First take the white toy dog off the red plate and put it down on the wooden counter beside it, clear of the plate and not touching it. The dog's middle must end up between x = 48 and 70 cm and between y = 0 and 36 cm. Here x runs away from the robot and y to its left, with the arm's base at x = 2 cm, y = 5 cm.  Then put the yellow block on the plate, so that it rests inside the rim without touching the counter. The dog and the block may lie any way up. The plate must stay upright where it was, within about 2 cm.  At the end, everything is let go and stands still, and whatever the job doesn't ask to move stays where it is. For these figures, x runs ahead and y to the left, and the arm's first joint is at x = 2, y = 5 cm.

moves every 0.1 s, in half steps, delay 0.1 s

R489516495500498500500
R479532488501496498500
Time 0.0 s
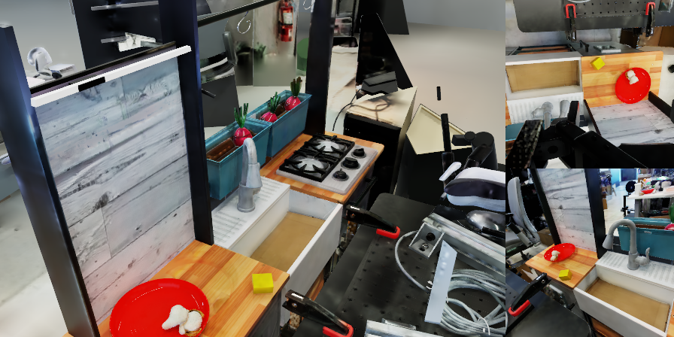C530 R546525426486597482450477417087e628455343

R464554481503494499500
R452570478506492499500
R448574477506490499500
R447578475506490499500
R446578476506492499500
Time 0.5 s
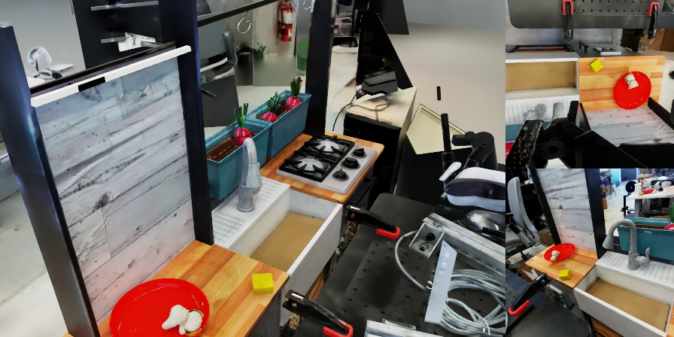C530 R540535422488598483454479414087e626454345

R446578476506492502500
R457560481504494501500
R456560480503494502500
R452562478503494502500
R446570476503492502500
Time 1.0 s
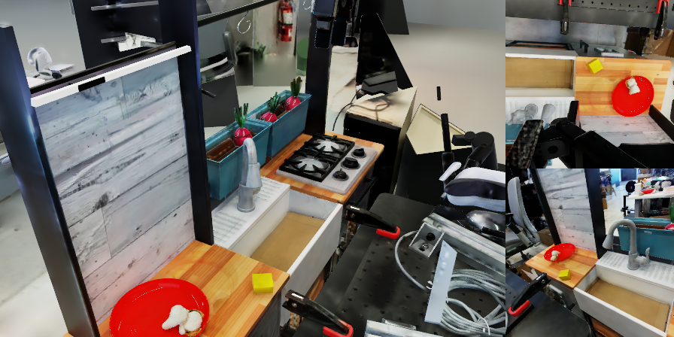C530 R532548418491598485459483411087e622454347

R454558479503494502500
R452562478503494502500
R449564479503494502500
R444570475503492502500
R454558479502494501500
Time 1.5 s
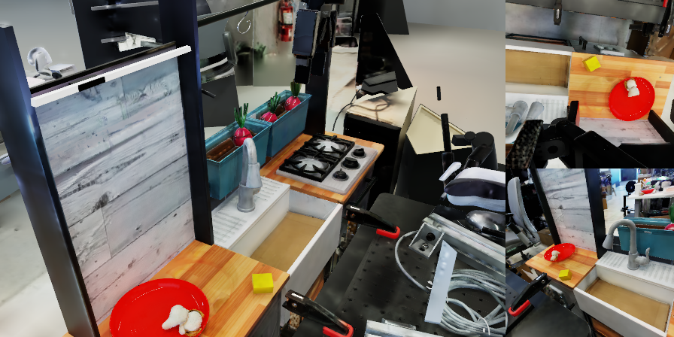C530 R524560414492599487463485408087e615453350

R453562481502494501500
R450566481503494502500
R445572478503492502500
R453560481503494502500
R451562480502492501500
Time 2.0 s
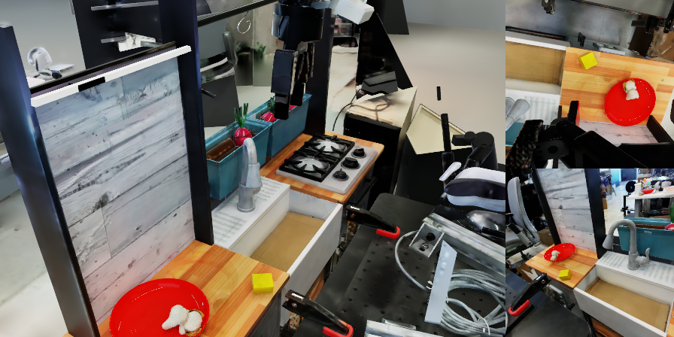C530 R516572410494599489468488406087e606453354

R448566480502492501500
R443572477503492502500
R452558482503494502500
R450562481502492501500
R444564482502492501500
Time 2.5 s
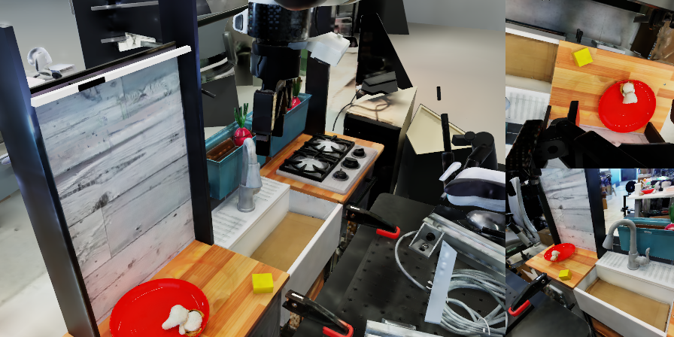C530 R509585405496599491473490404087e596455358

R437570480503492502500
R444558487502494501500
R442562486502494501500
R438566485502494501500
R433572482503492502500
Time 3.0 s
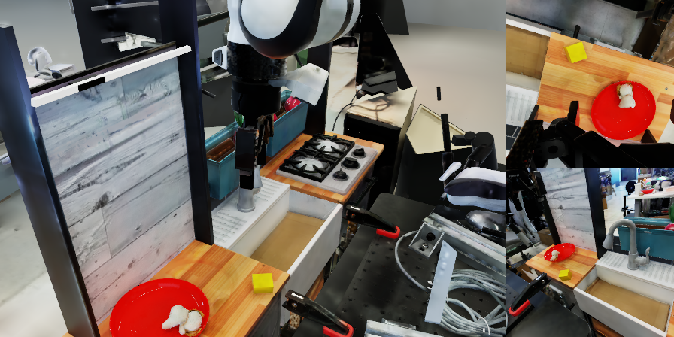C530 R502596401497600493478492403087e584458360

R442560486502494501500
R441564485502494501500
R438566485502494501500
R433574482504494501500
R442560486
